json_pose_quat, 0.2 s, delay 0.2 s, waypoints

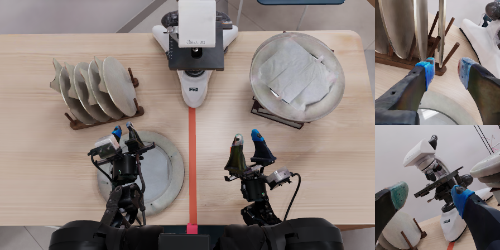R 274 -133 182, 88 14 46, 39 -77 -51, 51. L 324 172 118, 97 11 -21, 19 -92 36, 26. Camera 7 3 998, 34 1 -94, -2 -100 -1
{"right": {"position": [0.274, -0.133, 0.182], "rotation": [0.319, -0.507, 0.115, -0.793], "gripper": 0.051}, "left": {"position": [0.324, 0.172, 0.118], "rotation": [0.080, 0.754, 0.189, 0.624], "gripper": 0.026}}

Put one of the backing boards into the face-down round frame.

{"right": {"position": [0.277, -0.139, 0.182], "rotation": [0.331, -0.493, 0.199, -0.779]}, "left": {"rotation": [0.077, 0.755, 0.188, 0.624], "gripper": 0.025}}
